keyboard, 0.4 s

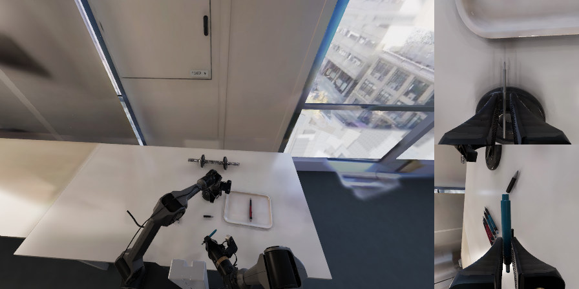R -34 872 238, -47 48 74, 35 87 -35, 9. L -3 924 510, 1 99 16, -20 16 -97, 13. Camera 952, 1 71 71, 100 -1 0

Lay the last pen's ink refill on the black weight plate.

R> x9 L> a1 r20 s8 k1 q2 l1 z14
